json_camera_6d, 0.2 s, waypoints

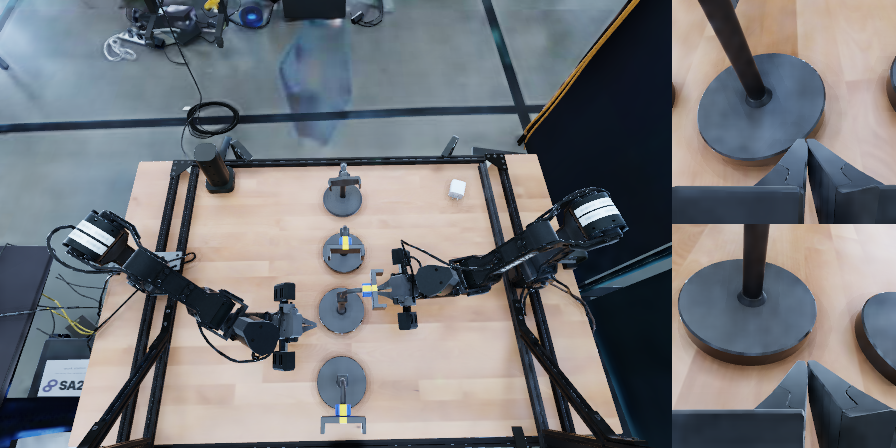R 100 165 888, -85 18 50, -6 -97 25, 0. L -58 238 850, 80 15 58, 3 96 -28, 0. Camera 923, 0 -42 -91
{"right": {"position": [0.100, 0.165, 0.888], "rotation": [-0.523, -0.182, -0.833, -0.057, -0.967, 0.248], "gripper": 0.000}, "left": {"position": [-0.058, 0.238, 0.850], "rotation": [0.596, -0.241, -0.766, 0.028, 0.959, -0.281], "gripper": 0.000}}

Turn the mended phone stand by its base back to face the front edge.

{"right": {"position": [0.097, 0.167, 0.895], "rotation": [-0.540, -0.244, -0.806, -0.040, -0.949, 0.314], "gripper": 0.000}, "left": {"position": [-0.060, 0.243, 0.858], "rotation": [0.587, -0.277, -0.761, 0.018, 0.944, -0.330], "gripper": 0.000}}
